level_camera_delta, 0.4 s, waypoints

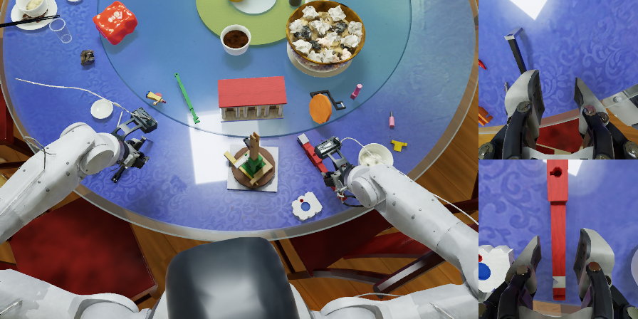R 266 1089 375, -25 86 44, 87 0 49, 38. L -282 988 394, 26 92 30, 73 2 -69, 34. Camera 1139, -1 93 36, 100 1 0

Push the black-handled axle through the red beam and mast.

R500500500500500500501 L355575494495498501501
